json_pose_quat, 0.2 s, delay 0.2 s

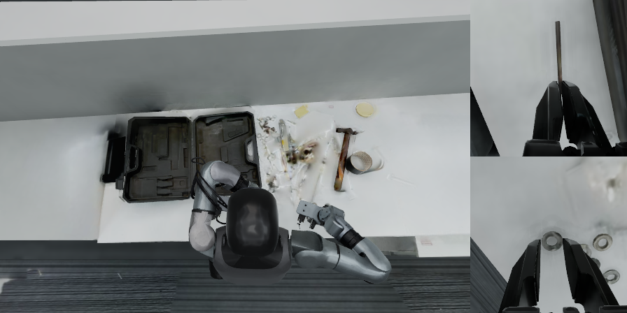R 105 -238 21, 6 16 -98, 91 -40 -1, 20. L 125 71 38, 7 31 -95, 98 -21 1, 4. Camera -2 44 1022, 33 2 -94, 3 -100 -1
{"right": {"position": [0.105, -0.238, 0.021], "rotation": [0.050, -0.835, -0.543, -0.071], "gripper": 0.020}, "left": {"position": [0.125, 0.071, 0.038], "rotation": [0.097, -0.767, -0.622, -0.126], "gripper": 0.004}}

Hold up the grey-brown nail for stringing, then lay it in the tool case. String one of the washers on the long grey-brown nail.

{"right": {"position": [0.109, -0.232, 0.043], "rotation": [0.096, -0.838, -0.524, -0.115], "gripper": 0.009}, "left": {"position": [0.135, 0.048, 0.067], "rotation": [0.206, -0.534, -0.810, -0.130], "gripper": 0.000}}
